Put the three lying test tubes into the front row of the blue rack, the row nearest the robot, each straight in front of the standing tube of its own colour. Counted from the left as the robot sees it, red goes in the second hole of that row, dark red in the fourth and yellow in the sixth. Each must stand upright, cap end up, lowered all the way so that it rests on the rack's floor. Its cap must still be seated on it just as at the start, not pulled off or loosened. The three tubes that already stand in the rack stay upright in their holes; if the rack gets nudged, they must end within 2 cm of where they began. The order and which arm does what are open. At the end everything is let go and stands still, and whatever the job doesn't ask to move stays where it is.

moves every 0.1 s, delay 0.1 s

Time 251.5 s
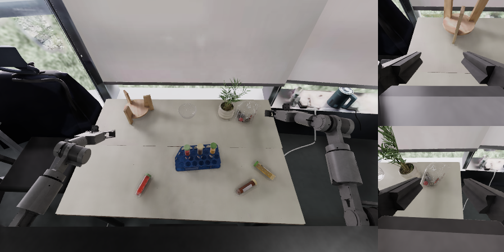C553 R608688410498567574600504500075e614642270 L380706393500570572600501500076e377644254 E500554

hold
hold
hold
L507503499498501499500e501500502
L527514495494503497500e504500509
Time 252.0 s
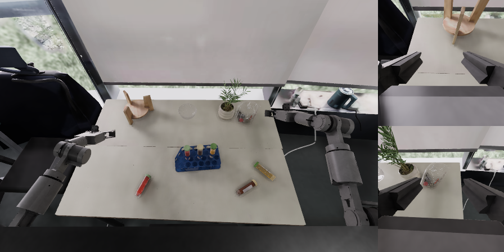C553 R611685412498567574600504500075e616638272 L384702395501570571600500499076e380640257 E500554

L554526489488505494500e507500519
L575534480482508493500e511499528
L586535469479510495500e514497534
L590534455475512497500e517495538
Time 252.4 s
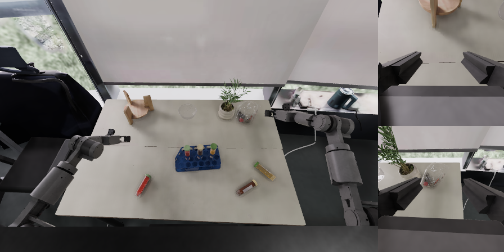C553 R611685412498567574600504500075e616638272 L413716386514585551599490489076e384639268 E500554

L581529444472514500500e519492542
L568520435471514503500e521489544
L547510432473514507500e521487541
L528501433474514512500e521484540
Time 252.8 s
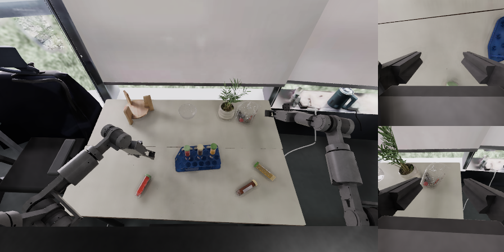C553 R611685412498567574600504500075e616638272 L440726362517598513596486476076e391636283 E500554

L509492441477513514500e520483538
L496485452481511514500e518483532
L488483464485508513500e515485525
L487484476489506511500e512488519
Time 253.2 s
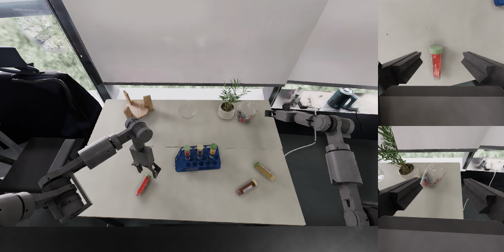C553 R611685412498567574600504500075e616638272 L442722336494597477592496462076e399629297 E500554

L491489487494503507500e508492512
L497496496498501503500e503497505
hold
hold
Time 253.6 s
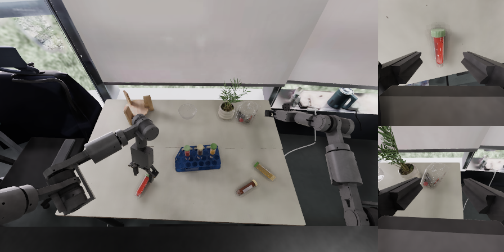C553 R611685412498567574600504500075e616638272 L440719333488595472591500459076e402627301 E500554

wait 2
L498506500500500500473
L497511501500499500473
L497513502500498500481
L497514502
